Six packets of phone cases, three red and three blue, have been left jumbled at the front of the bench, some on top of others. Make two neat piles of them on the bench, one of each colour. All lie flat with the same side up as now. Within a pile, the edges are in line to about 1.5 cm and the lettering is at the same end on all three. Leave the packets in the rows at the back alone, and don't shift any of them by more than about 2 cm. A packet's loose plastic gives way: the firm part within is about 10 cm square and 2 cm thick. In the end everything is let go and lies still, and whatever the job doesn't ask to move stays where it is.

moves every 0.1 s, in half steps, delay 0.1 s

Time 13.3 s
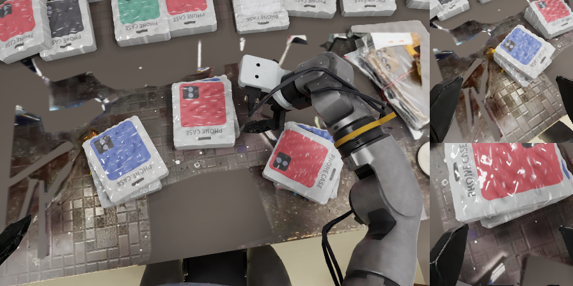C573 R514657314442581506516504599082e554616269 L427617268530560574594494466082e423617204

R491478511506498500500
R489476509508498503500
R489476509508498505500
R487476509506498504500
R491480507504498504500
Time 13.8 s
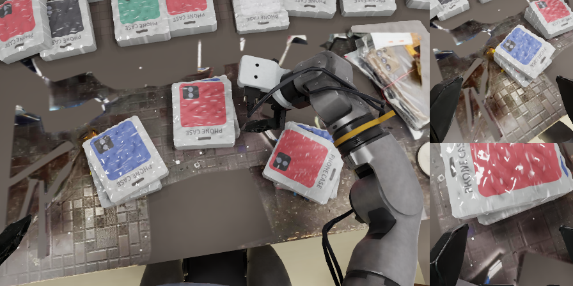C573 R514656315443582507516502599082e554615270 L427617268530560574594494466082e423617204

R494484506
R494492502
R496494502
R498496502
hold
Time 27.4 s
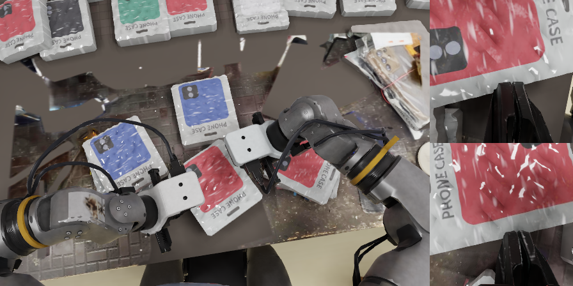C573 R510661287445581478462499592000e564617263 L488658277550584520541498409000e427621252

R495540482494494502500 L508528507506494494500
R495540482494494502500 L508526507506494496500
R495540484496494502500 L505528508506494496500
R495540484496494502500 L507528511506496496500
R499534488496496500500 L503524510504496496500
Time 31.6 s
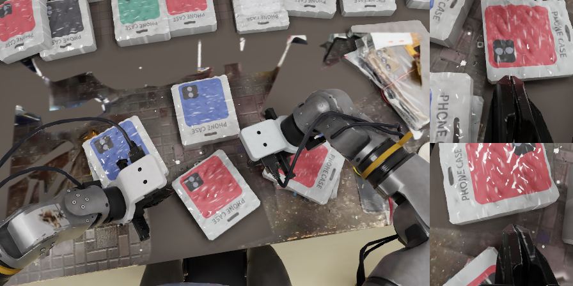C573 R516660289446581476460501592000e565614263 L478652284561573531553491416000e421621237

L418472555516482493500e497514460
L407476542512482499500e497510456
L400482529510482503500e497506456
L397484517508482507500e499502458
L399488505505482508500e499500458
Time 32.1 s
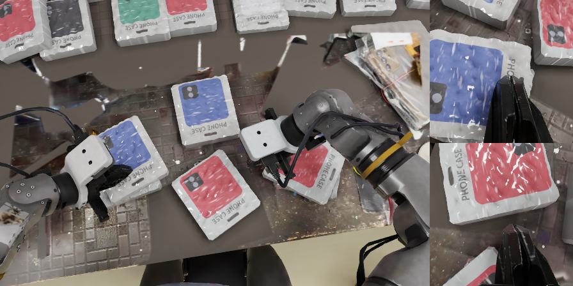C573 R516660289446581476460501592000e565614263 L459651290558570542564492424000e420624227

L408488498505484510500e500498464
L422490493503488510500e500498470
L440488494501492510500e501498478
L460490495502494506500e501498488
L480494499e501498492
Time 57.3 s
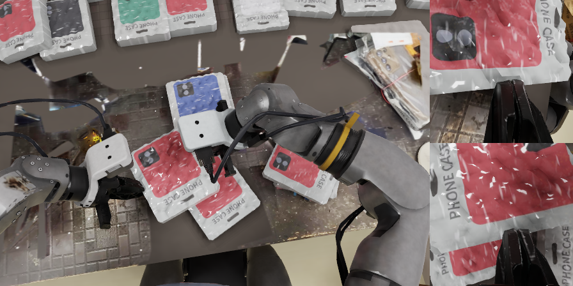C573 R495652290444581482470500596000e555610270 L471649282567574506543468416000e421599239

R523512485498492502500 L538502499506496496500
R525512486498490502500 L538502499506496496500
R525512484498492500500 L538502499504496496500
R525512484496490500500 L536502496504496496500
R519512483496492500500 L532502498504496496500
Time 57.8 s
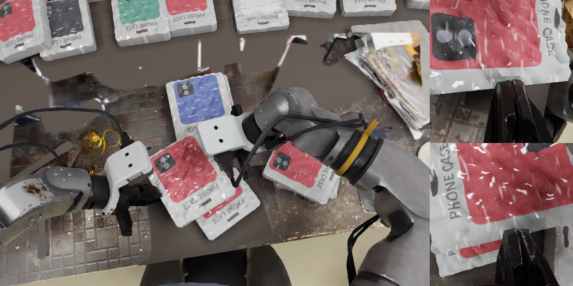C573 R501654288444581481467500595000e560611267 L478651280566574508546468417000e422600242

R519514483496492502500 L530504500506496496500
R521518485498492502500 L532506502506496496500
R523518484498492500500 L536506500506496496500
R523520484496492500500 L536506500504496496500
R523520482496492500500 L536508500504494494500
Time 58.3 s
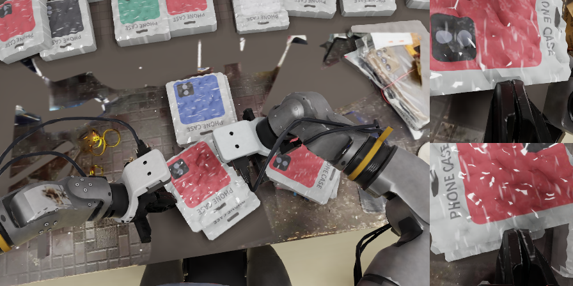C573 R506656287444580479465500593000e563612265 L483654278565575510548469418000e423602245

R525522482496492500500 L536508500504494494500
R525522482496492500500 L538506501506494494500
R517520483496492500500 L528502504506494494500
R509526487494494500500 L518508507506496494500
R503536488494496500500 L511516511506498494500
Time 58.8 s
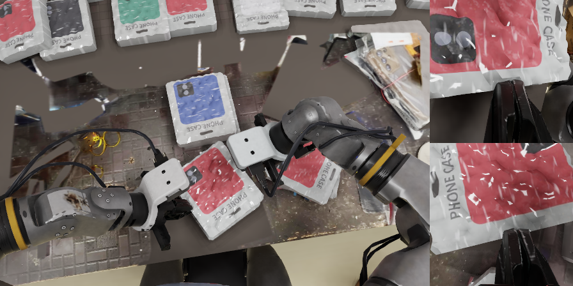C573 R511658286445580478461499592000e565613263 L488657276565575512550469420000e424605249

R501542488494498500500 L509522513506500494500
R501540488 L507520515508498495500
R501538488 L507516515508498495500
R505532492496500496500 L503512510508500497500
R510526497496502496500 L499508508506500498500
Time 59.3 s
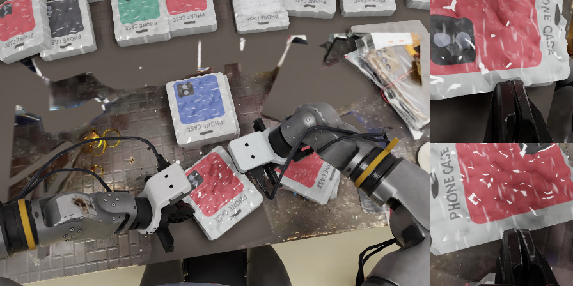C573 R511664286444580477461498592000e565615262 L489663276566575511551468420000e425608250

R520520501496502494500 L494502502
R528518506496504494500 L486500495502500500500
R528518502495504492500 L486500495
R530510506495506492500 L487492491
R534500508495506492500 L485484487
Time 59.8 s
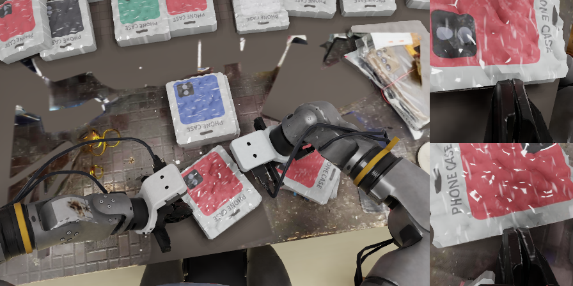C573 R512664287444579476459498591000e564616263 L488663276566574513551468420000e424608249

R535490512497506492500 L483476485
R529492512497508492500 L489484487
R523488510498510494500 L493482489
R521482509498510494500 L493478491
R521476509498508496500 L491472491
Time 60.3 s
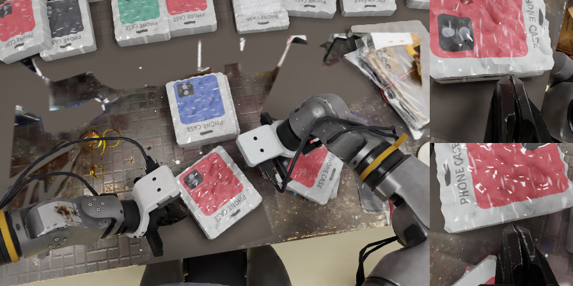C573 R515660288445580476458499591000e565614263 L485657274566574514551469419000e422604245

R519474509496508496500 L491472491
R521474509496508496500 L491474491
R518486507496510496500 L495486492
R516498505498510496500e506484498 L496496494
R516504505498508494500e504486498 L496504496
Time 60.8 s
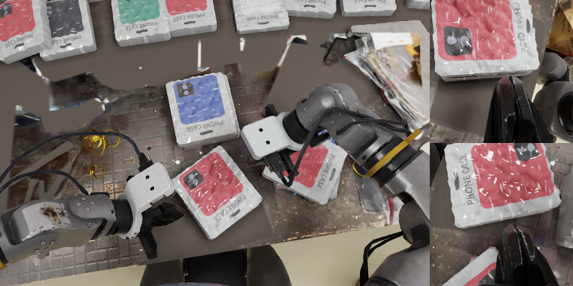C573 R516654289445580475458499591000e566611263 L485651273567573513550469419000e422601242

R518510503496508494500 L494504498
R518518499494508494500 L494504498
R518516503494508494500 L494504500
R516514503496508494500 L496504500
R512508503496506496500 L496504500
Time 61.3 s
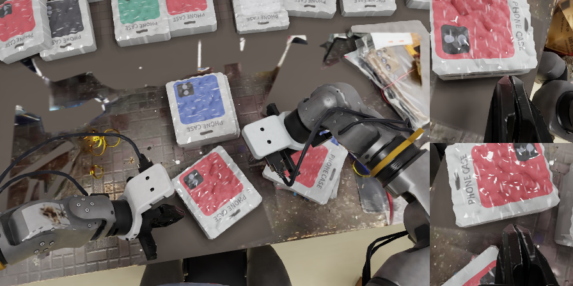C573 R516654289445580476459499591000e566609262 L484651273567574512550468419000e421600242

R506504500 L498502502
R504502500 L498502502
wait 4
R518504497494506500500e507498492
R565510490478524501500e524494476
R619510482462548503500e543484453
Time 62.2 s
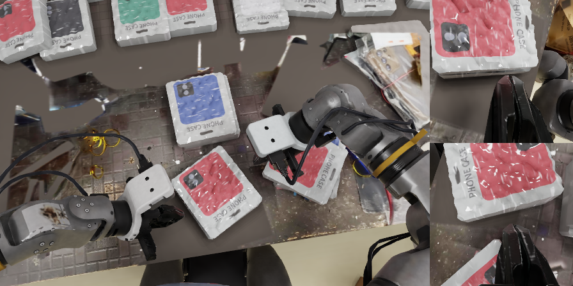C573 R522656288445580476466506594000e569608259 L484652273566574512550469419000e421600241

R658500472455568509500e551476433
R667486467461576513500e547468427
R648476468475568512500e534468434
R604476479487548507500e519476455
R549488489496524504500e507490478
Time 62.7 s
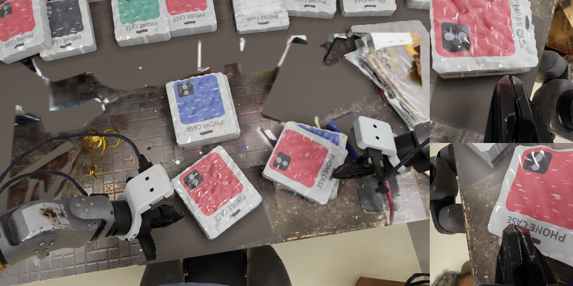C573 R555653282431571489515529594000e577603247 L484652273566574512550469419000e421600241

R514496495498508502500
R504500496
R504500498
R504500498
R504500498
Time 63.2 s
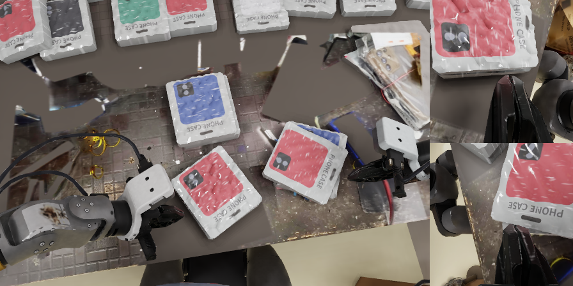C573 R556653281430571491518530594000e578602245 L484652273566574512550469419000e422601242

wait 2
L502500504e500502502
L507500518504502498500e503504514
L516500537510506497500e508508529
L524500558514508495500e517512545
L533500574516510495500e524516558
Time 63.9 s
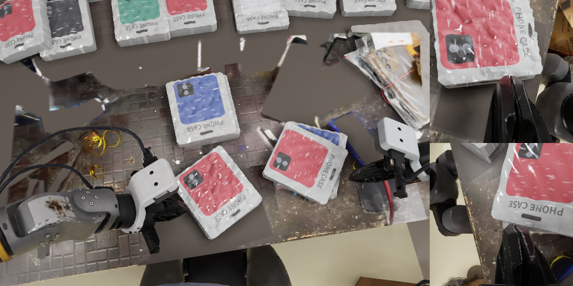C573 R557653281430571491518530594000e578602245 L487652276568573512547470417000e423602246

L542498587520512493500e534518564
L552494594522514493500e544520569
L562490596526516494500e553518570
L568490593526516496500e562516566
L574484587526516494500e568514561
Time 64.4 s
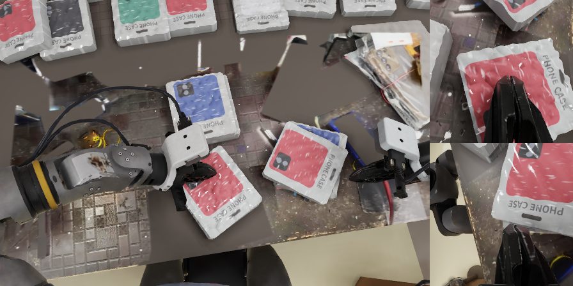C573 R557653281430571491518530594000e578602245 L500653293573568511534479408000e432607261

L577484577526516494500e571512551
L576482567524514496500e569508543
L571480555522512497500e566504532
L559480544520510497500e557502524
L546478535516508497500e543498515
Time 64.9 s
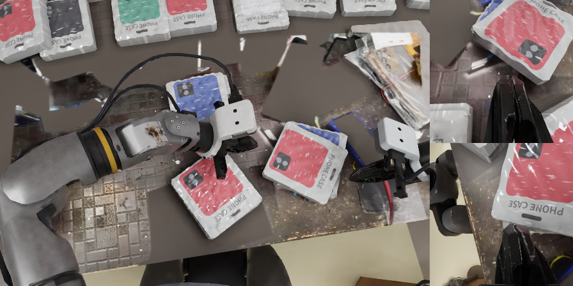C573 R557653281430571491518530594000e578602245 L519652305576564510519492402000e448611271

L530480526514504497500e527496510
L515480519510502499500e512494505
L507480513506500498500
L505480508
L506482506
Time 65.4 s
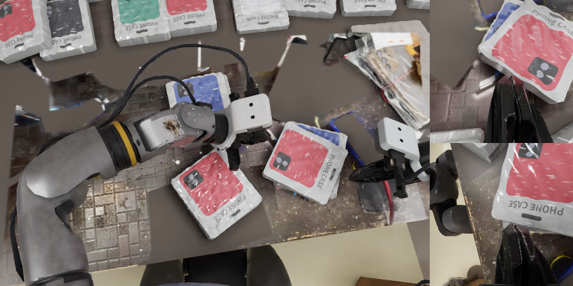C573 R557653281430571491518530594000e578602245 L523652307577563510517495402000e453612273

L506482506
L506482506
L504488504
L502492502
L502496502
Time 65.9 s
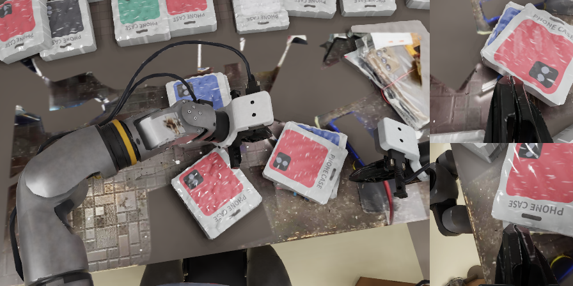C573 R557653281430571491518530594000e578602245 L523650308577563511517496402000e453611273

hold
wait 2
R498512500 L500510500
R498522502 L500524498
R496528504 L500534498
R494530504 L498540496
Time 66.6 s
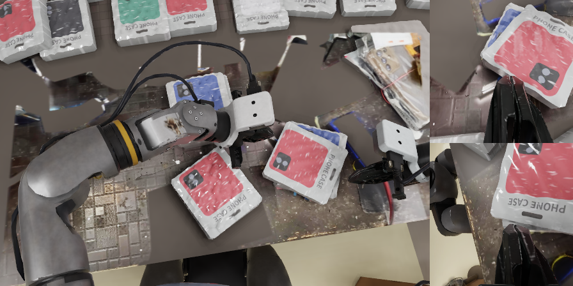C573 R557655281430571491518531593000e578603246 L524651308577562511517496402000e454612273

R496532502 L498538498
R496534502 L500536496
R496536502 L500536496
R498534502 L498536496
R496530504 L500534496
